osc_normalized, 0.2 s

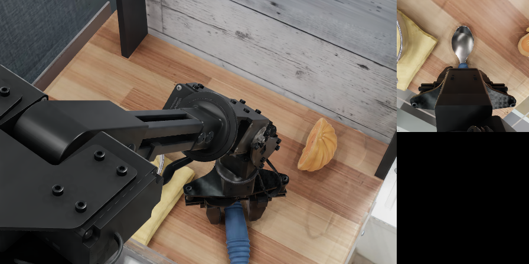R 270 -24 19, 1 0 -100, 61 -80 1, 32. Camera 12 -137 609, 46 27 -85, 52 -86 0

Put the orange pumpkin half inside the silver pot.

[0.002, 0.002, 0.001, 0.010, 0.001, -0.002, -0.22]
